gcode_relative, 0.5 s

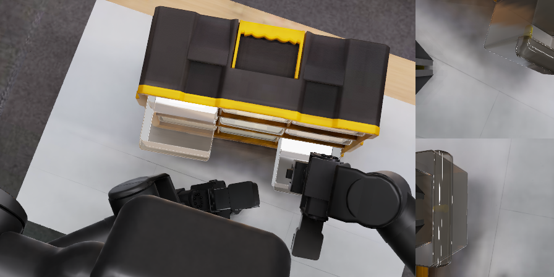R 287 -143 114, 22 3 -97, -15 99 -1, 21. L 195 -35 22, 24 -49 -84, -89 -45 1, 5. Camera 110 -4 1248, 15 5 -99, 33 -94 0

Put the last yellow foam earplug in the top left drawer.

T1 G91 G1 X-17.9 Y-3.0 Z17.9 A0.7 B-4.1 C0.1 S21.9
T2 G91 G1 X-4.5 Y10.6 Z20.1 A-0.2 B-0.2 C0.0 S3.6
